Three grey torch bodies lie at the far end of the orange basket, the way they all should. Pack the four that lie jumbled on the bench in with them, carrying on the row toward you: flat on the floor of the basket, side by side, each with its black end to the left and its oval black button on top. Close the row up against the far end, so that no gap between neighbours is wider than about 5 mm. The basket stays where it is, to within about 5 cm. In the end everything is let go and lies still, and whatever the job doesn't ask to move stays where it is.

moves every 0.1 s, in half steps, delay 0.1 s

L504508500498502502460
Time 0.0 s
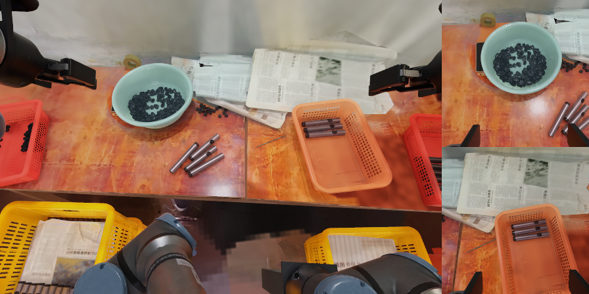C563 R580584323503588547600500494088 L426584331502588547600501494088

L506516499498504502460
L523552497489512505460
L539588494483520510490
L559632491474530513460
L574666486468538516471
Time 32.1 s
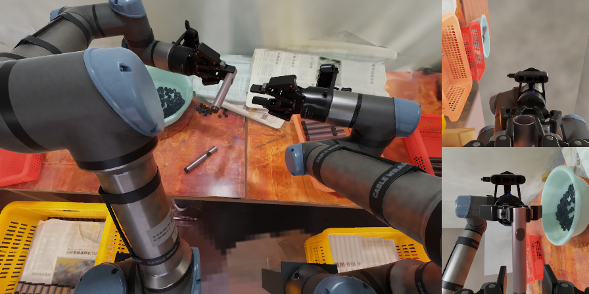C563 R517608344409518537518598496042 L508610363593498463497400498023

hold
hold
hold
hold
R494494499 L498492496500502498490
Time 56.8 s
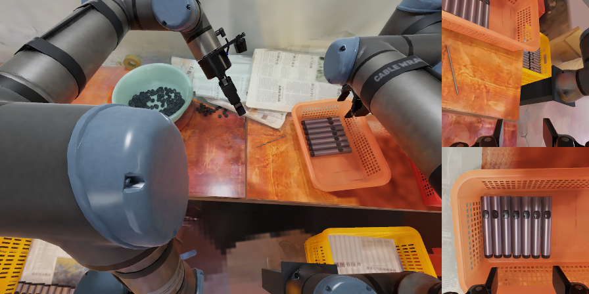C563 R590637353500600500509500400060 L513630346548568445503436424044

R497496508
R498498504
hold
hold
hold
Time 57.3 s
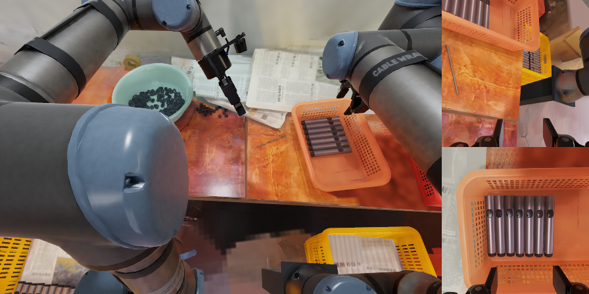C563 R590636354501600500509500400061 L513630346548568445503436424044

hold
hold
hold
hold
hold
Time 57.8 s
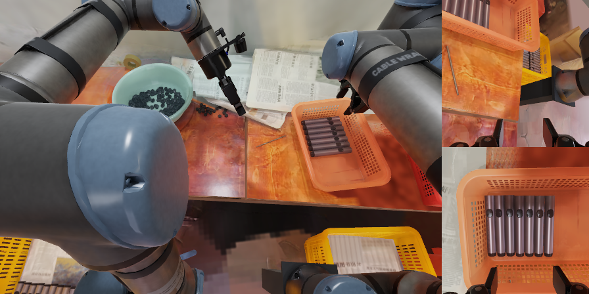C563 R590636354501600500509500400061 L513630346548568445503436424044

hold
hold
hold
hold
hold
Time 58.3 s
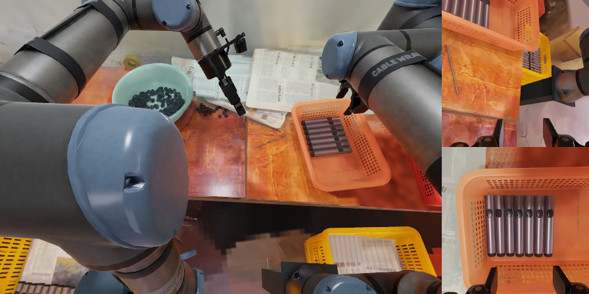C563 R590637354501600500509500400061 L513630346548568445503436424044

done
